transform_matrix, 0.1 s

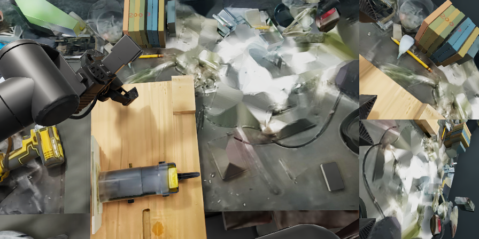R 257 -440 182, 73 31 -62, 37 -93 -2, 108. L 539 111 110, 51 -22 -83, -77 -54 -33, 108. Camera 168 25 824, 29 -6 -96, -20 -98 0
right matrix: 0.577 0.375 0.726 0.257 0.215 -0.927 0.308 -0.440 0.788 -0.022 -0.616 0.182; gripper: 0.108
left matrix: 0.375 -0.775 0.509 0.539 -0.816 -0.536 -0.216 0.111 0.440 -0.335 -0.833 0.110; gripper: 0.108

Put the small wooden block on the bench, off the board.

left matrix: 0.389 -0.729 0.563 0.531 -0.724 -0.620 -0.304 0.045 0.570 -0.289 -0.769 0.105
